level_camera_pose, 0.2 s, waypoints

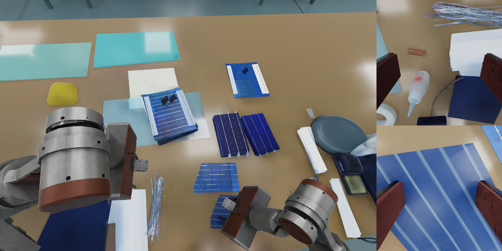R 171 658 13, -17 98 12, 56 0 83, 62. L -128 508 104, 1 100 1, 4 1 -100, 71. Camera 676, 5 89 44, 100 -5 0
R543664253483598512556500583062 L468627276501600501504501400071

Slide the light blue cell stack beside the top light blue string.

R543665252483598512559500581062 L468627276501600501504501400070
